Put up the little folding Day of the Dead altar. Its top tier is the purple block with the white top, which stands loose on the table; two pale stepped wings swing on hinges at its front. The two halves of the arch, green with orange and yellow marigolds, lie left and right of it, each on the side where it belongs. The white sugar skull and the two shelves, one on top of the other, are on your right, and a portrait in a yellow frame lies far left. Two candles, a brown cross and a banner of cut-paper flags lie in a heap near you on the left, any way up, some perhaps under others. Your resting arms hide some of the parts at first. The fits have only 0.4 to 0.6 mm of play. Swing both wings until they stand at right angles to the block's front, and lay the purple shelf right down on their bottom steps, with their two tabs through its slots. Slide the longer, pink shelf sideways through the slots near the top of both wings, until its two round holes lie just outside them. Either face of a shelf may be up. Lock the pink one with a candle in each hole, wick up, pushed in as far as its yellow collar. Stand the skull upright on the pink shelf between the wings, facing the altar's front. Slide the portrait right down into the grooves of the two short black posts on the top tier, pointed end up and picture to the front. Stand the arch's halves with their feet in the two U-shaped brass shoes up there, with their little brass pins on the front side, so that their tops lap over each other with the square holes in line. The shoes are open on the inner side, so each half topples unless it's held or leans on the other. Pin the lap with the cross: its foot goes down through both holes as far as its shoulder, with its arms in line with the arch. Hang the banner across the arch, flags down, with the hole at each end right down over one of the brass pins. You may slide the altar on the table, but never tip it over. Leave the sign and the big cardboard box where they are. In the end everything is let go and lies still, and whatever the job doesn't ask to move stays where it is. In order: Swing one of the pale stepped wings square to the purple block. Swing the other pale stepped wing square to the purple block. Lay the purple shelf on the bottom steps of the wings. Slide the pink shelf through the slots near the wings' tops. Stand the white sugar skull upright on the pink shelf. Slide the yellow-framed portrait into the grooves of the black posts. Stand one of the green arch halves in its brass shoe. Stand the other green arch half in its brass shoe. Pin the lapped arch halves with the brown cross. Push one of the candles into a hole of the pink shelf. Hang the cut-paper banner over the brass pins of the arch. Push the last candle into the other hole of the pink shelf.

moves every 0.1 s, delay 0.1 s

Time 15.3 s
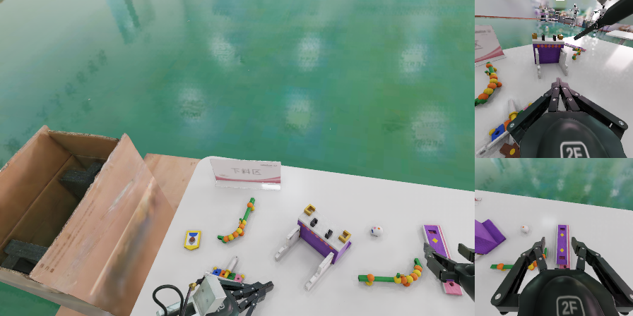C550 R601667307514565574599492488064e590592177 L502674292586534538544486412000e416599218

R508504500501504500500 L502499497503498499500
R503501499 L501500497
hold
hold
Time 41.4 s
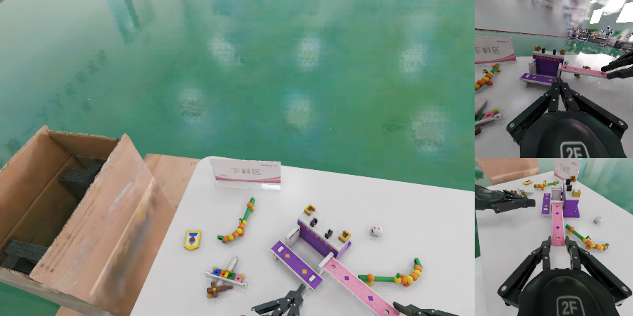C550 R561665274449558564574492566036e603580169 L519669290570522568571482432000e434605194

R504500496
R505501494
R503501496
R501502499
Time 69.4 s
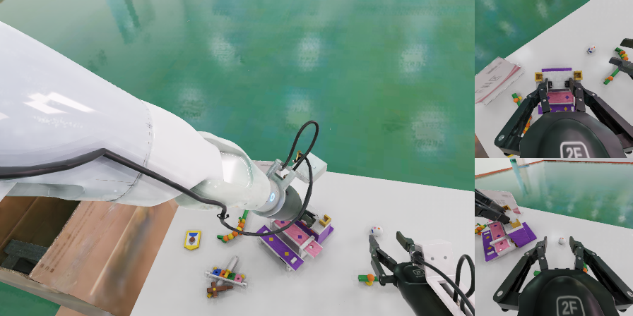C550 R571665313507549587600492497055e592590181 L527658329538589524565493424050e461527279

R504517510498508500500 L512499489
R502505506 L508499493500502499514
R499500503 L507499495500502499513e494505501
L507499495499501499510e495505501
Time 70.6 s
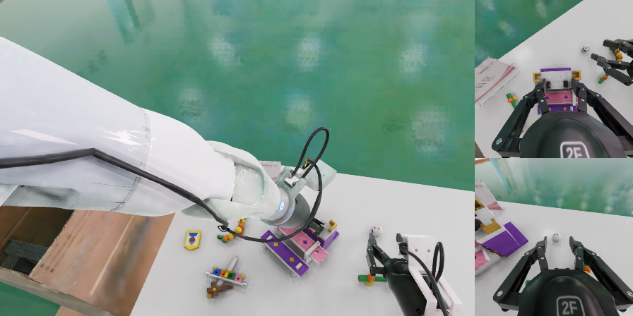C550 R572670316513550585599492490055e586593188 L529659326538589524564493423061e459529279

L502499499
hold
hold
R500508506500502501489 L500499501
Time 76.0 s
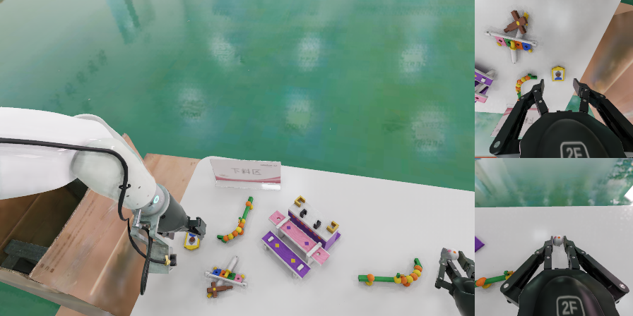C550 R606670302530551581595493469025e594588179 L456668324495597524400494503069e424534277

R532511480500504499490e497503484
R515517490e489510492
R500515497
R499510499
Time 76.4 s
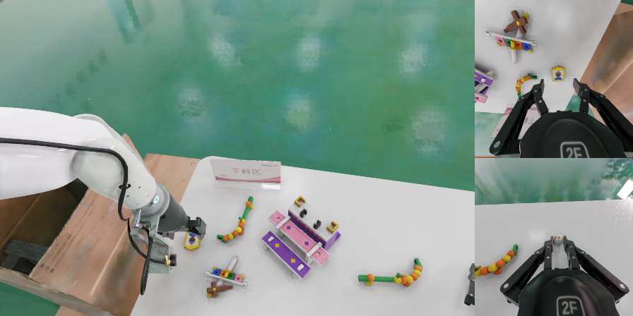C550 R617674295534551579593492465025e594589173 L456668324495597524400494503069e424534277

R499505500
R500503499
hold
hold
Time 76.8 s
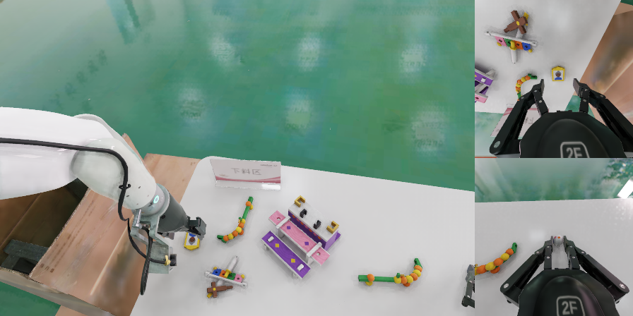C550 R617675295534551579593492465025e593590173 L456668324495597524400494503069e424534277

hold
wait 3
R500502500
R500504500
R499505500
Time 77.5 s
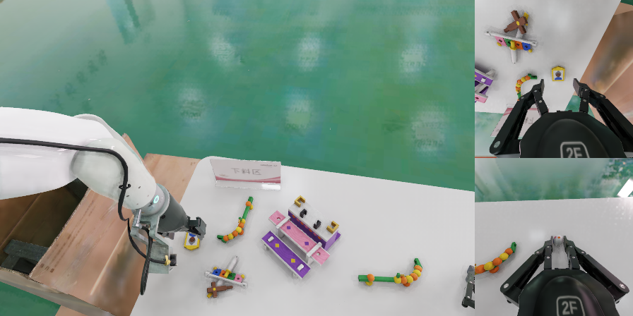C550 R617676295534551579593493464025e592590173 L456668324495597524400494503069e424534277

R499504500
R499502500500501500515
R500500500500501500515
R500499500500500500512
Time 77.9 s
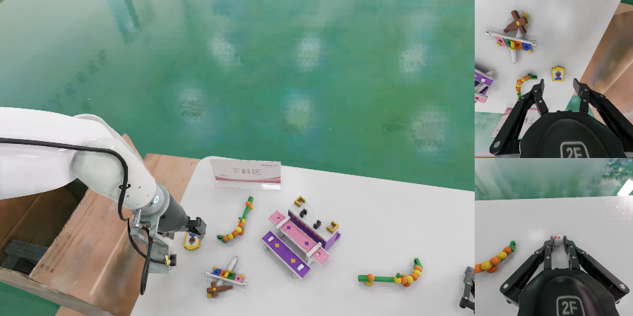C550 R617678295535551579593493464030e592591174 L456668324495597524400494503069e424534277

hold
hold
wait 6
R498498495
R496495490
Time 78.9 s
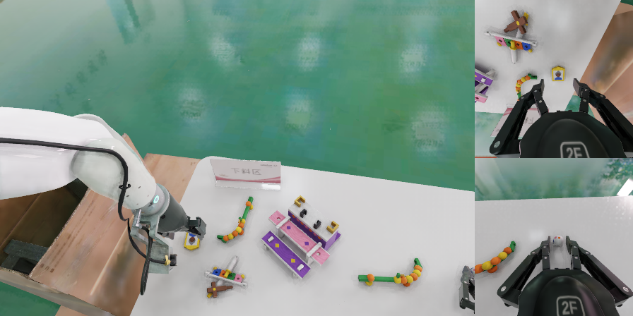C550 R616677295534551579593493464038e592591173 L456668324495597524400494503069e424534277

R495490483498504502517
R493485480497507503517
R498487495498519503512
R505491510498529499500
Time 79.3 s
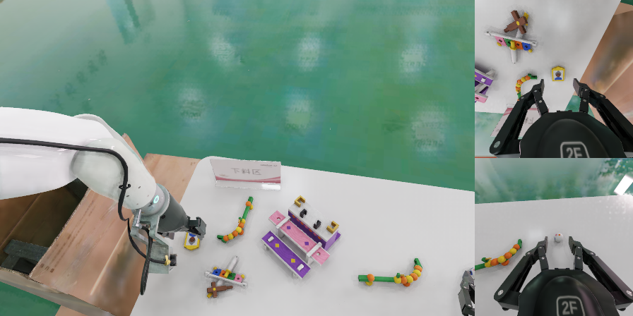C550 R616672289544553572588491453054e590590176 L456668324495597524400494503069e424534277

R494492516490529504500
R493495507480526509500
R493492499483519516500
R487493493489513521500
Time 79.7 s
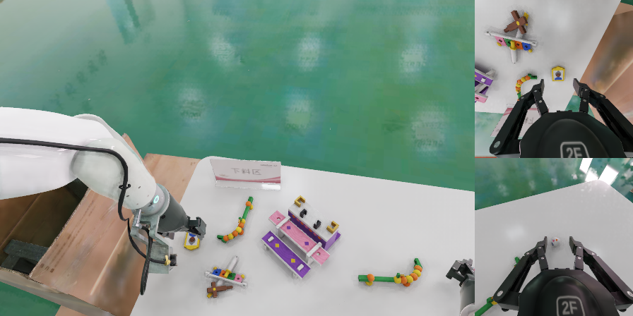C550 R613668294557570542568487428054e578593199 L456668324495597524400494503069e424534277

R495496490494509516500
R497494497498507510500
R498499497498504504500e507490509
Re506493506
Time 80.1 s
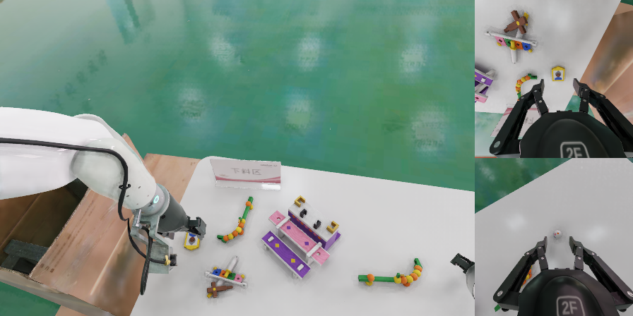C550 R612666292549581532562494422054e581587208 L456668324495597524400494503069e424534277

R501501498
R502501498
hold
hold
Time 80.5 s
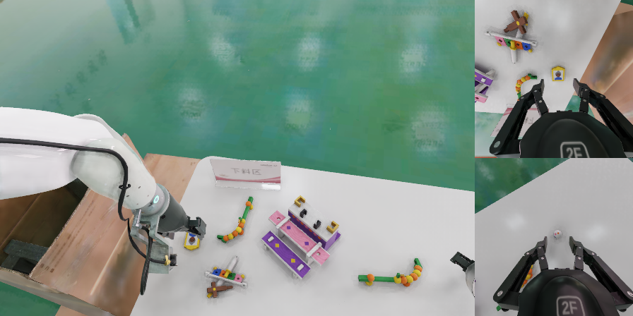C550 R612666292549581532562493422054e582586210 L456668324495597524400494503069e424534277

hold
hold
R504510503501496501490
R509521507501492501490
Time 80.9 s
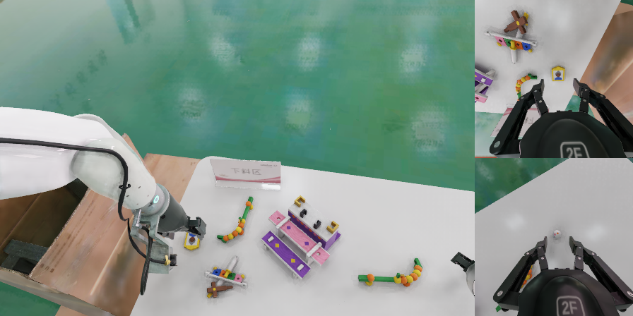C550 R612667292548581533563493423053e582586209 L456668324495597524400494503069e424534277

R512525505500492500493
R509521507500494501500
R505515506501497501500
R505510504
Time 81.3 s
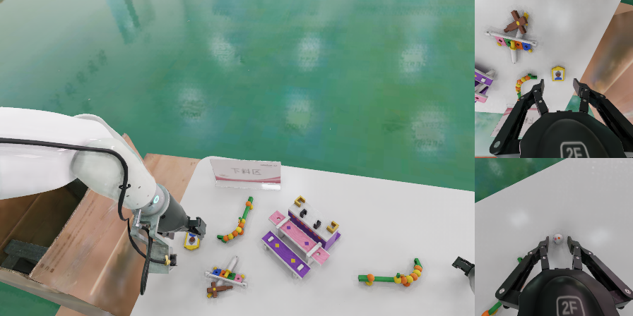C550 R616675295544582537570494429046e586586205 L456668324495597524400494503069e424534277

R502505502e503496502
R499502502e504496503
R499499502500499500462
R500500500500499500461
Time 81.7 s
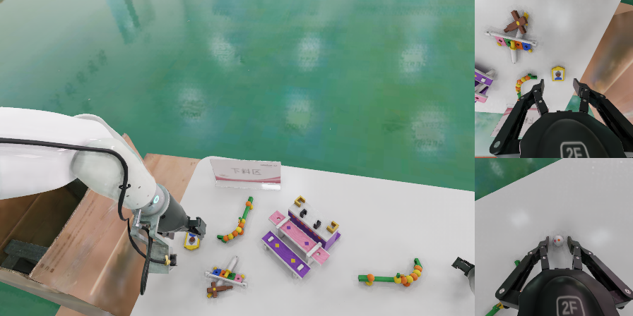C550 R617677295544582538570495429035e587585205 L456668324495597524400494503069e424534277

R500500500500499500473
R498500501500499500483
R499500501500500500483
R499500500500500500483
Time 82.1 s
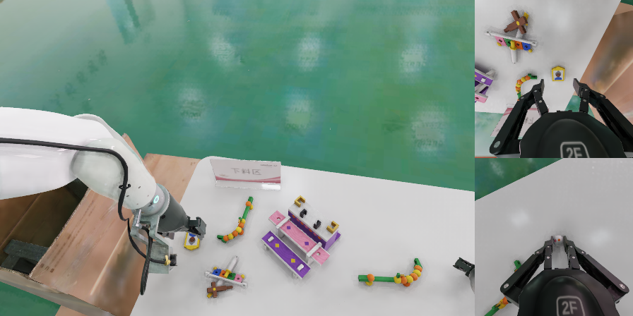C550 R618677295544581538571495429025e587585205 L456668324495597524400494503069e424534277

hold
hold
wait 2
R500494500
R500488500
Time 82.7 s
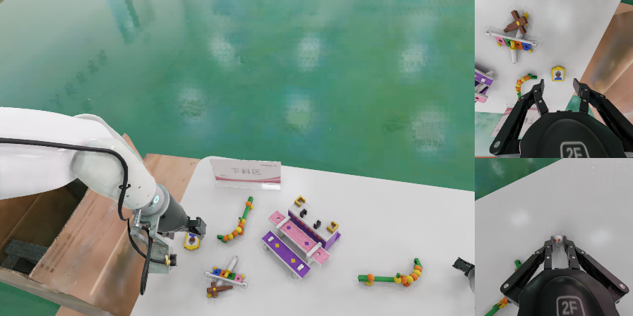C550 R617677295544581538571495429025e587585205 L456668324495597524400494503069e424534277

R492475503498498501490
R483466504496496502490
R466464510494493505490
R455469509491490507490
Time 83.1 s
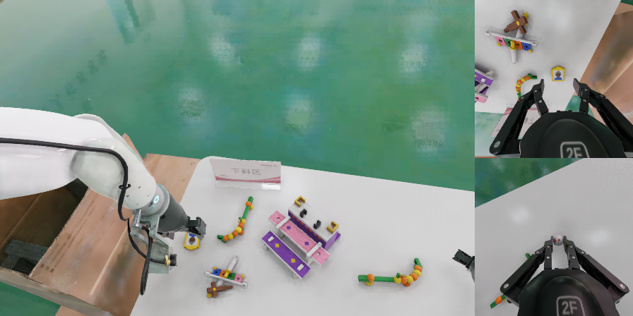C550 R612667296540584536574493433025e589580209 L456668324495597524400494503069e424534277

R446471512492487508490e503467532
R445474512493485508490e504465528
R445480510494480507490
R444483511496479508490
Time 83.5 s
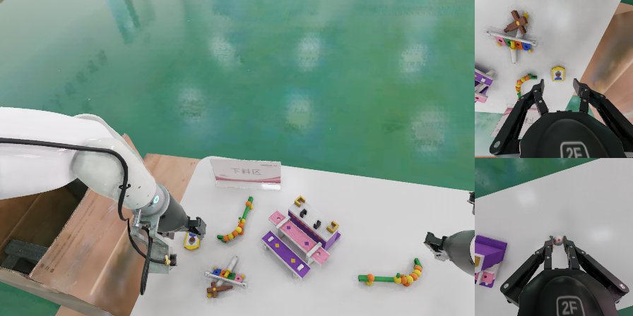C550 R591656301524591533587495451025e591569220 L456668324495597524400494503069e424534277

R442487510499478508490
R441487513502477507490e506483505
R440490512503476506490e506486504
R443490513504475505490
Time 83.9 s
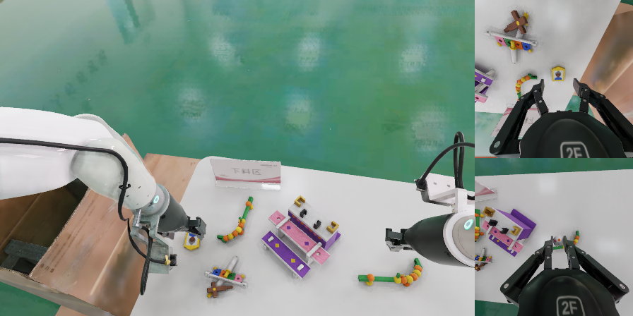C550 R565651307501593537599504488025e592563223 L456668324495597524400494503069e424534277

R442494512506476504490
R441495512507477504490
R439502510509476502490
R440505512511477500490
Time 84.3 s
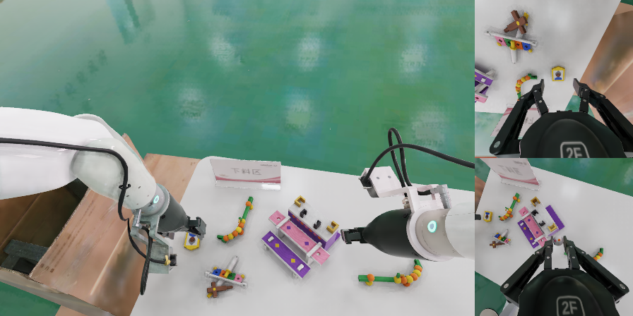C550 R542649312483588544597507523025e590564224 L456668324495597524400494503069e424534277

R442513510512477497490
R444515512514477496490e486514501
R466518510510485497490e491508500
R489518510505493499490
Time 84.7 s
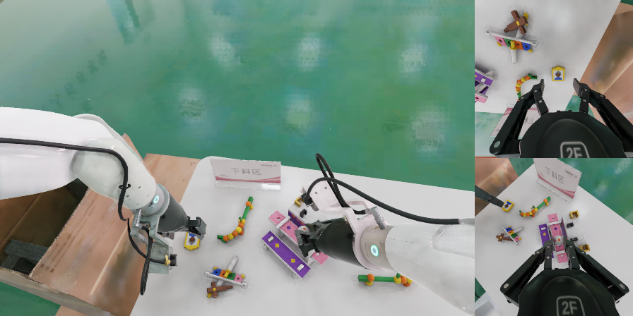C550 R521655316473581552586496551025e585569224 L456668324495597524400494503069e424534277

R502512509
R501508504
R500503503
hold
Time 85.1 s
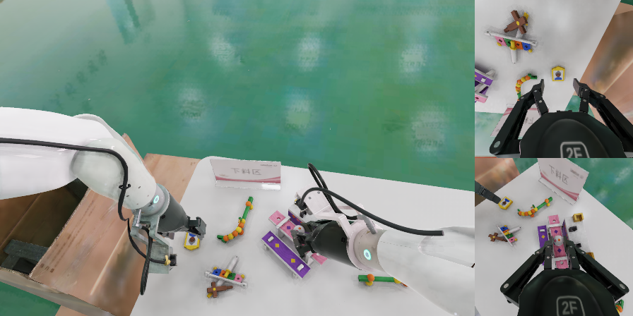C550 R522659318473581553585494553025e584571224 L456668324495597524400494503069e424534277

hold
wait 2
R499501500500500499490
R499503500501501498490
R499504499501501497490
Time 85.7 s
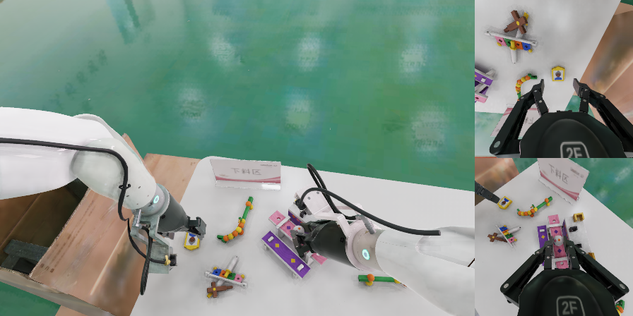C550 R522659319473581553585494552025e584571224 L456668324495597524400494503069e424534277

R499505498501500497490
R499504499
R499505499
R499504500
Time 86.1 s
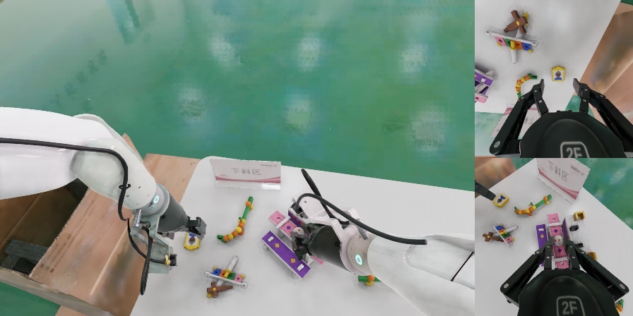C550 R522661318476581554585491552025e583572224 L456668324495597524400494503069e424534277

R500504500e501496503
R501503499e502495503
R502503498
R503503498499501500514
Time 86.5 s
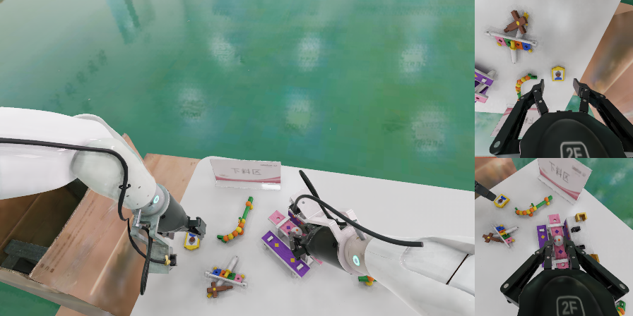C550 R521661319475580554585491552025e583571224 L456668324495597524400494503069e424534277

R503503498499501499511
R503502498499500499508
hold
R499499502
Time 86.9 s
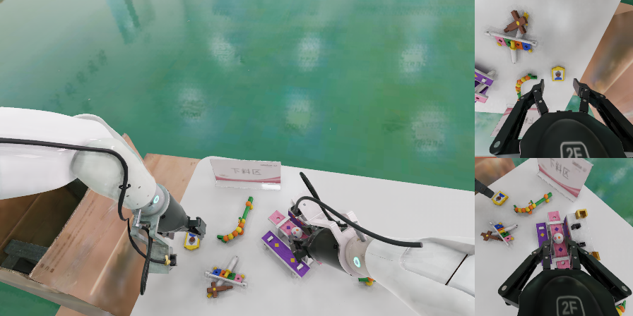C550 R521662318476581553585491552034e583571225 L456668324495597524400494503069e424534277

hold
hold
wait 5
L499513501500500500491
L499525501500500500491
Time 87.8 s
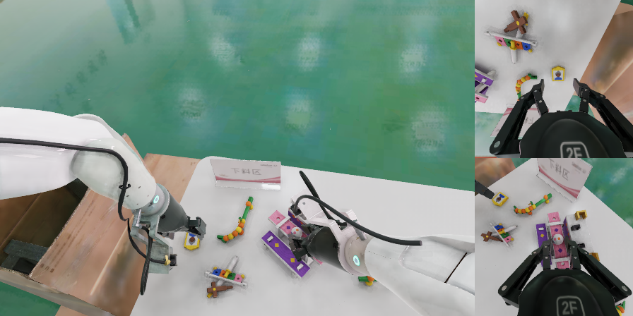C550 R522662318476581553585490552034e582571225 L455669324495597524400494503068e424535277

L500530498499500500493
L502527499
L502520500
L502514500
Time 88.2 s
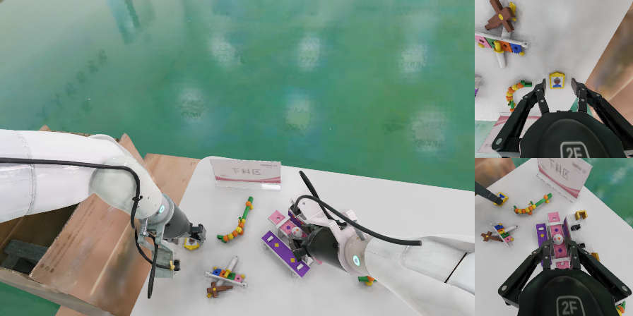C550 R522662318476581553585490552034e582571225 L454679325495597524400494503061e427542277

L503507500
L503503499
L502501499500500500460
L502501499500500500460
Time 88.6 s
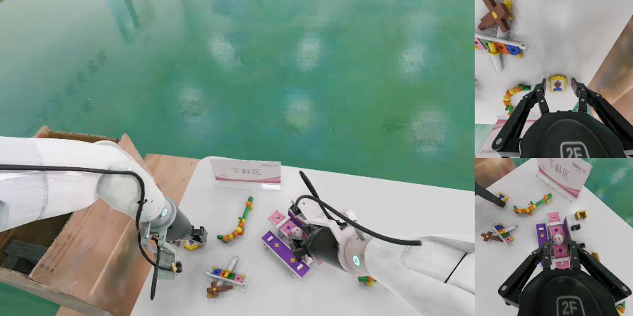C550 R522662318476581553585490552034e582571225 L455681325495597524400494503055e428544277

L502500500500500500471
L501500500500500499482
L501500500500500499482
L500500500500500500482
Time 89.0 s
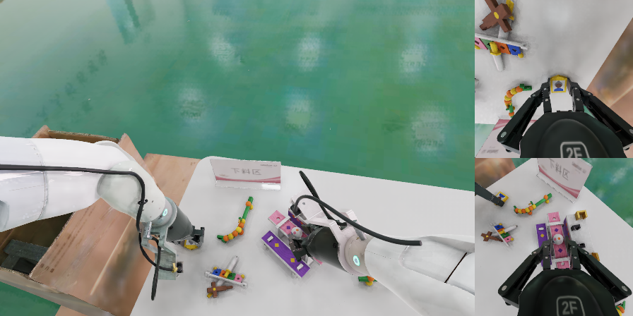C550 R522662318476581553585490552034e582571225 L455681325495597524400494503039e428544277

hold
hold
hold
hold
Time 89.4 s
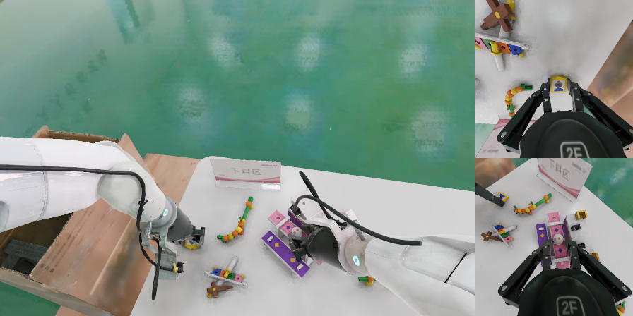C550 R522662318476581553585490552034e583570225 L455681325495597524400494503039e428544277

Re506488505
Re509475511
R502499501e508469514
R502499500e505466516
R501497502e502463518
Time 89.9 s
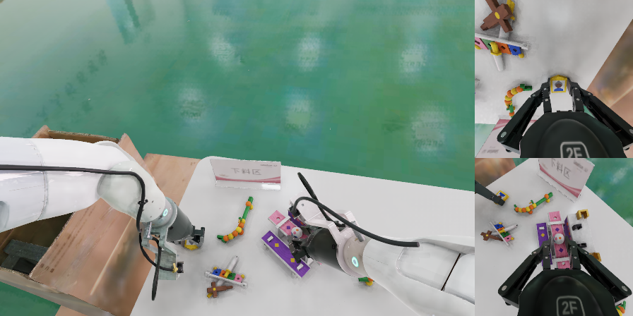C550 R522663317477582553584490553034e584562229 L455681325495597524400494503039e428544277

R499494504e497459520
R501496502
R505499500
R505501499
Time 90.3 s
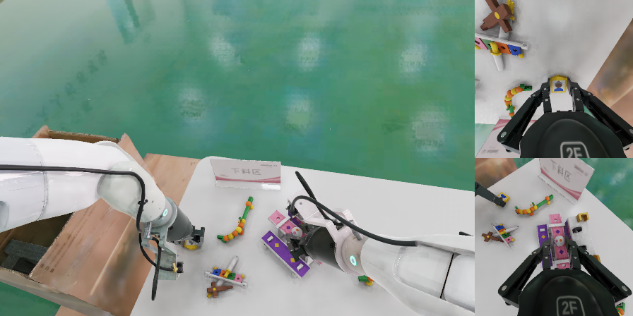C550 R520662319476581554584490553034e584555233 L455681325495597524400494503039e428544277

R504500500
R504502498
R504504497
R502502498
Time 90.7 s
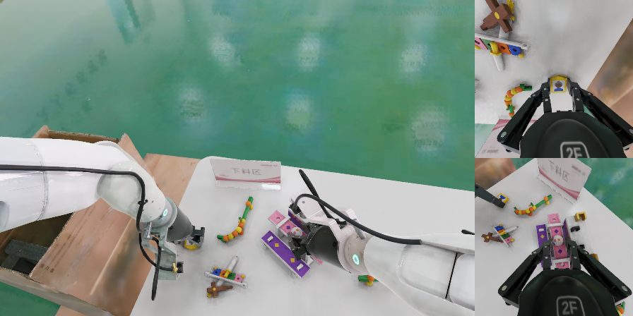C550 R521662319476581554585490552034e584553234 L455681325495597524400494503039e428544277

hold
hold
hold
hold
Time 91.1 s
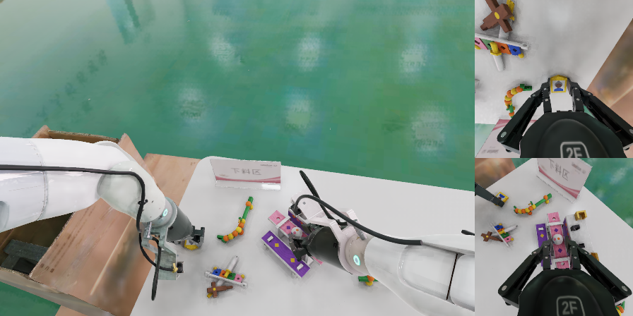C550 R522662318476581554585490552034e584552234 L455681325495597524400494503039e428544277

hold
R501497497 L500494500
R502493495 L500488500
R509484493499500501500 L509478501497494494490
R513477492498500501500 L517471501495488489490
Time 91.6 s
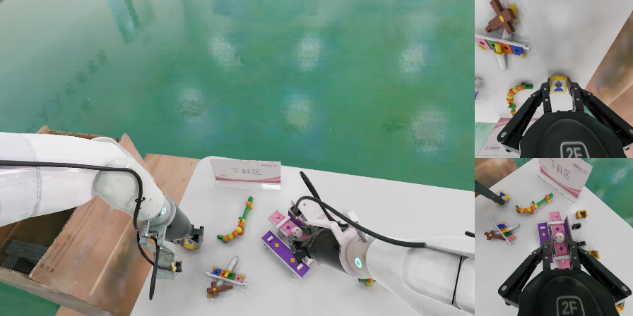C550 R522660316475581553585491553034e586551233 L455678324496597522400495502039e427543277

R521473500502498501500 L529473501492480481490
R525473507506495502500e528485483 L536479499489476477490
R533480514509495502500 L538484497488474475490
R534485518510495503500 L540485495488475475490
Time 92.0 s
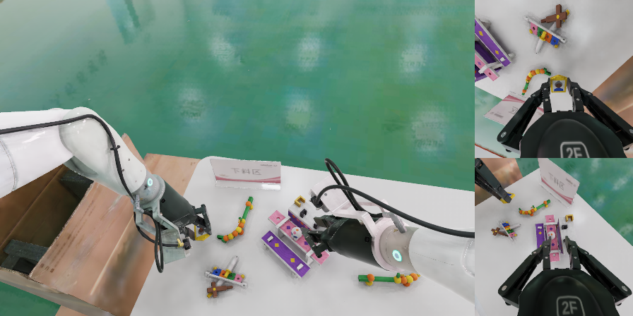C550 R529649317471578556581490557034e594543229 L466668326517598512406520474039e422543275

R529493515508496502500 L539484496487474475490
R524494515506500502500e508498493 L539484497487475475490
R519498512506497502500 L540484497488475475490
R523501513506496503500 L539484496488475475490
